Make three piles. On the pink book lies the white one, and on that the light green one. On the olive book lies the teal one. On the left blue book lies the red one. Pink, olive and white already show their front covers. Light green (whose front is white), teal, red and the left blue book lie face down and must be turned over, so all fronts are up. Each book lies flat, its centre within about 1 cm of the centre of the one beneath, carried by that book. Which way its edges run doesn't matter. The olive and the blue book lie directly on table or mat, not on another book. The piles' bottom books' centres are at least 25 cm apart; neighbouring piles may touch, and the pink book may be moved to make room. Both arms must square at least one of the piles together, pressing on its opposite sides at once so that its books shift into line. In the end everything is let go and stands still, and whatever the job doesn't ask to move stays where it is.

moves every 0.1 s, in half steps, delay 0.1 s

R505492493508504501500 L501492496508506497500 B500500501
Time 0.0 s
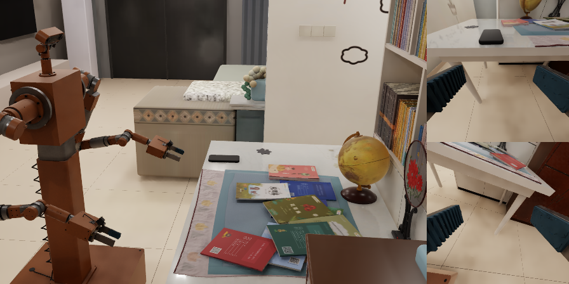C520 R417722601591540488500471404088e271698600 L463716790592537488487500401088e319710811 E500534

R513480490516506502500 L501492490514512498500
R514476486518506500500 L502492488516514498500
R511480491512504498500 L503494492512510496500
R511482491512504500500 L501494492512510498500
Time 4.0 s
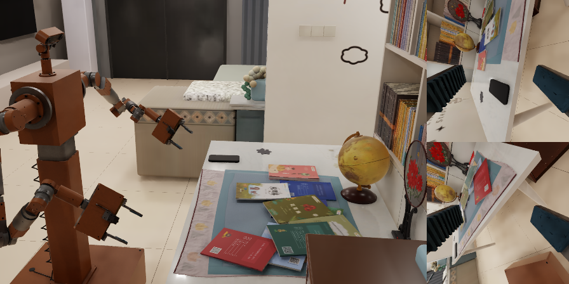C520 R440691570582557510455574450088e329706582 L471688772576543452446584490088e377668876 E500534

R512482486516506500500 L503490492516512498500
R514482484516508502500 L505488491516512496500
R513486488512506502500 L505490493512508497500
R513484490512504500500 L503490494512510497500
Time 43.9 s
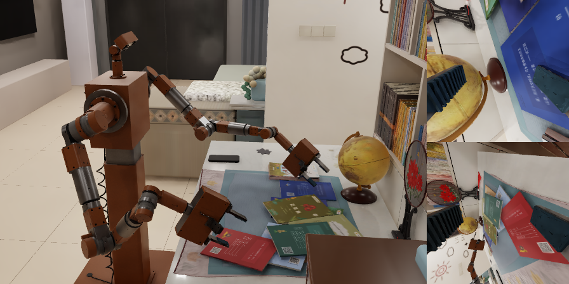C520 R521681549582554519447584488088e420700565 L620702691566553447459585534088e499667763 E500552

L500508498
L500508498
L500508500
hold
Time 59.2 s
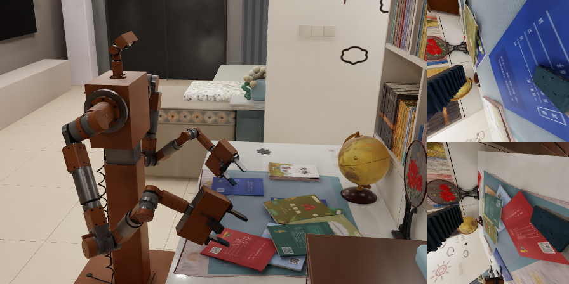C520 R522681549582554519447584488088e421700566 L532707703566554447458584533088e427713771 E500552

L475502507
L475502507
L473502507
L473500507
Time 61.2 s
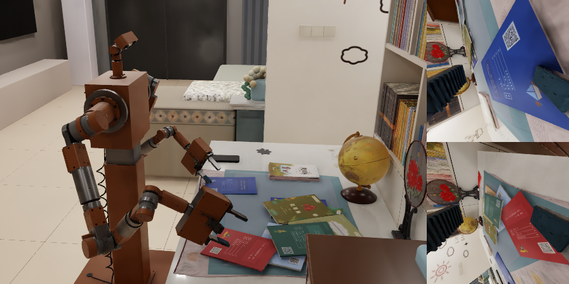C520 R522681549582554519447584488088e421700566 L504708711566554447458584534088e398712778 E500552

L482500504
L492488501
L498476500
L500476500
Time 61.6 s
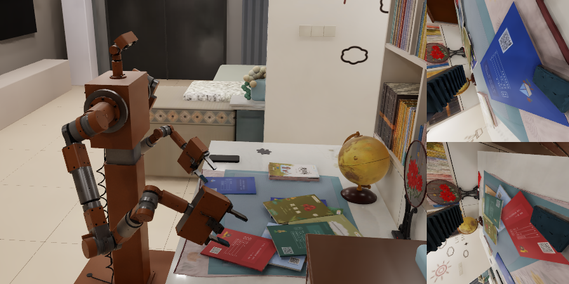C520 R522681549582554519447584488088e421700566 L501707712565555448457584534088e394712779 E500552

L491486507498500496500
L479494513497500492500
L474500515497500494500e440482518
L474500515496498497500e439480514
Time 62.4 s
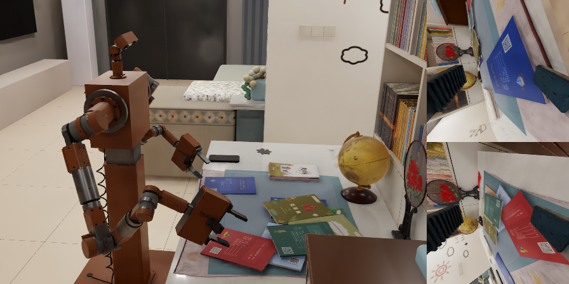C520 R522681549582554519447584488088e421700566 L493703716569547445464588529088e379707785 E500552

L477500513497498494500e450476522
L474504515495500495500
L474504515495500495500
L474504515498498496500
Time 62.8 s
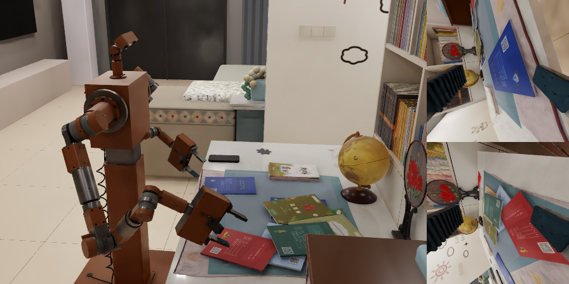C520 R522681549582554519447584488088e421700566 L489703719572541444468591526088e370702791 E500552

L474504515498498496500
L476504515495498495500
L483504510
L481504508498500498494
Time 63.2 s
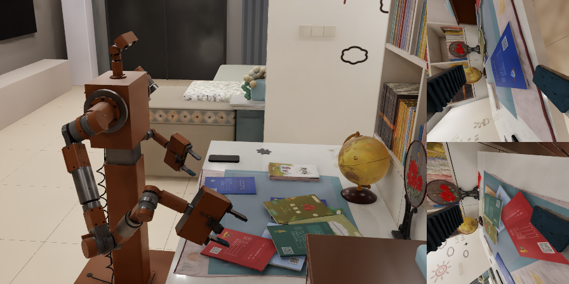C520 R522681549582554519447584488088e421700566 L484702722575537444471593522088e360695797 E500552

L477500513497500494494
L476502515497500494500
L476504515496498497500e470468532
L474504515496498497500
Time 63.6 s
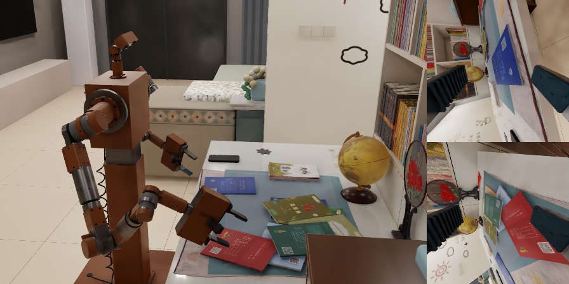C520 R522681549582554519447584488088e420700565 L480702725576532444475595520083e354689802 E500552

L473502513497500494500
L477504513498500496500
L483504510
L485500508498498496500
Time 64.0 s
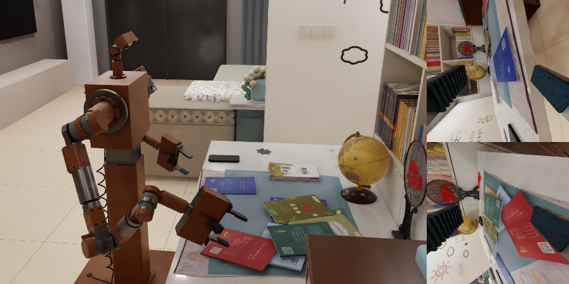C520 R522681549582554519447584488088e420700565 L476702727578528443478596517083e348682806 E500552

L485500510496498497500
L483504510498500498500e483476510
L485502508498500496500
L487502508
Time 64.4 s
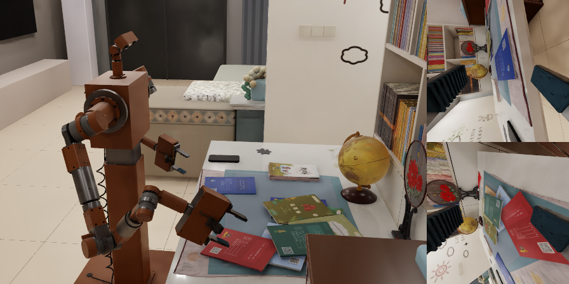C520 R522681549582554519447584488088e420700566 L472702729579524443481597514083e344677807 E500552

L489500507498500498500
L491500505
L491502505500498498500
L493500505
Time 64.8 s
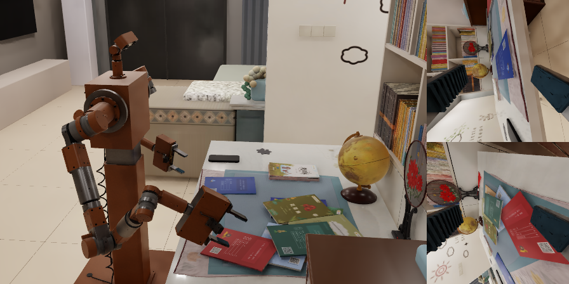C520 R522681549582554519447584488088e420700566 L470702731579522443483598513083e342674808 E500552

L493502505
L493500505498500498500
L494500503
L494502503
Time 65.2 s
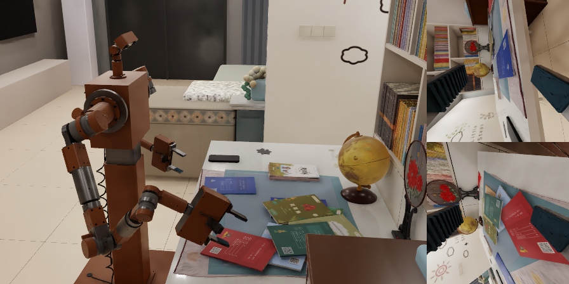C520 R522681549582554519447584488088e420700565 L469702732580520443484598512083e340671807 E500552

L493500505500500498500
L493500505
L492502503498500498500
L494500503
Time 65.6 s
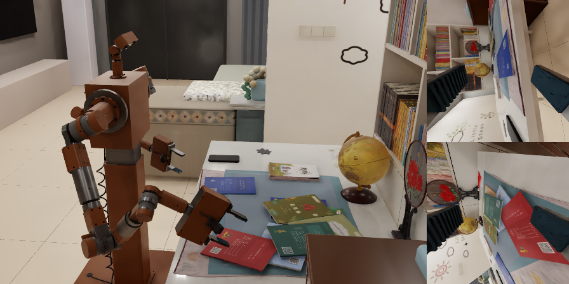C520 R522681549582554519447584488088e420700566 L467702733580519443485598511083e339669808 E500552

L495502505
L493500505500500498500
L494500503e493492489
Le495496491
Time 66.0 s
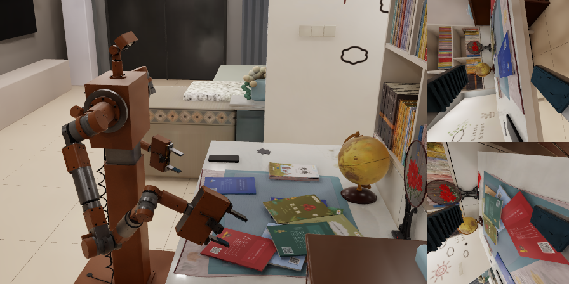C520 R522681549582554519447584488088e420700565 L466702733580517443486599510083e338668808 E500552

hold
hold
hold
L511494495500500502506
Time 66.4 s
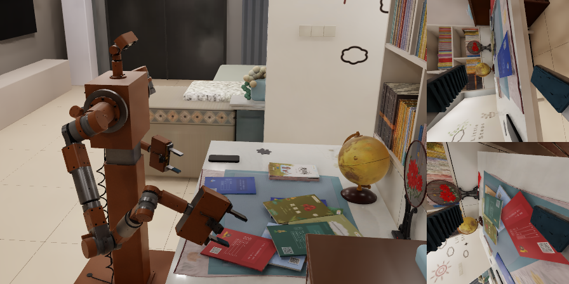C520 R522681549582554519447584488088e420700565 L466702733580517443486598510083e337668807 E500552

L521488491500500502506
L523486491502500502500
L521486489
L523484489500500502500
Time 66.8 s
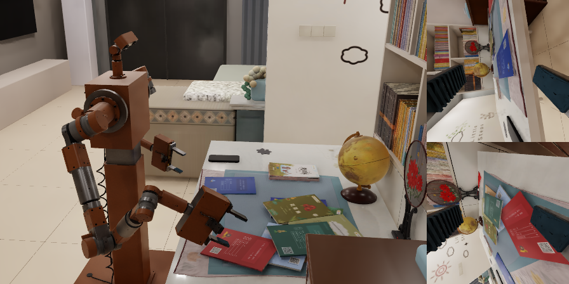C520 R522681549582554519447584488088e421700566 L469701732580520444484598512088e340672808 E500552

L517488492
L519494492502502502500
L525498489e536540514
L527496489502502502500
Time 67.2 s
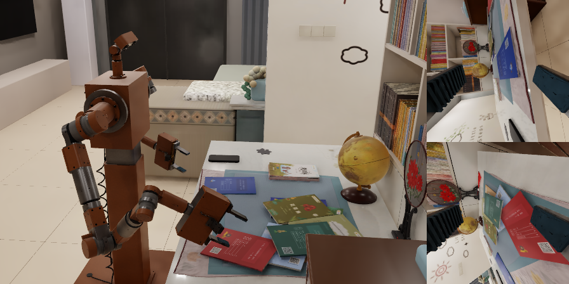C520 R522681549582554519447584488088e421700566 L473700730579523444482597514088e345678809 E500552

L525498489
L525496489502500502500
L525498489502500504500
L527496487502502504500
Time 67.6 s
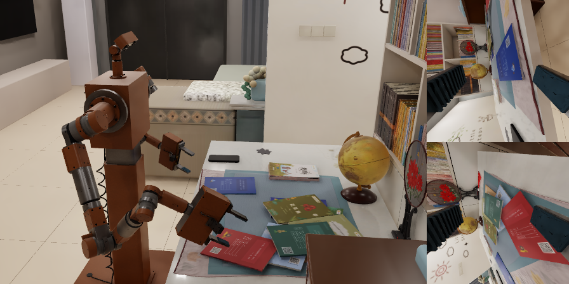C520 R522681549582554519447584488088e421700566 L479700728579526444479597516088e353686811 E500552

L521498491
L521496491
L523498489502500502500
L525498489502500504500
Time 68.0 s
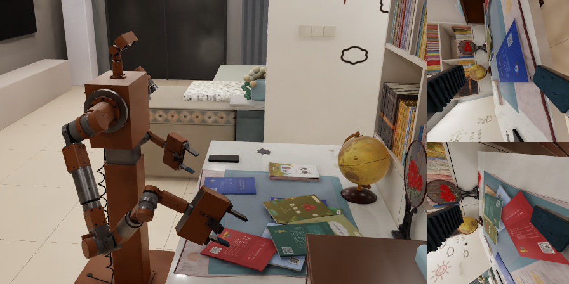C520 R522681549582554519447584488088e421700566 L484700726578528444478596517088e362693810 E500552

L527496489e553536501
L527496489502502502500e555534501
L527498487502502504500
L527496489502500502500
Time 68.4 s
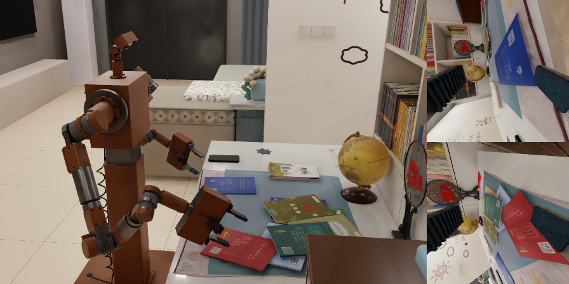C520 R522681549582554519447584488088e421700566 L489700723576532444475595519088e371700809 E500552

L521496491
L519496492502500502500
L523498489
L527496489502502502500
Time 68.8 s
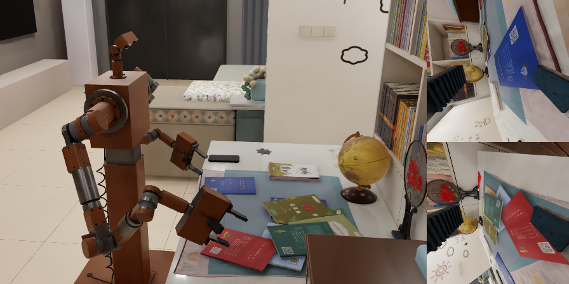C520 R522681549582554519447584488088e421700566 L494700721576534444473594520088e379705806 E500552

L527498489e553522489
L527496489502500502500
L527498489502500504500
L529496488502502502500
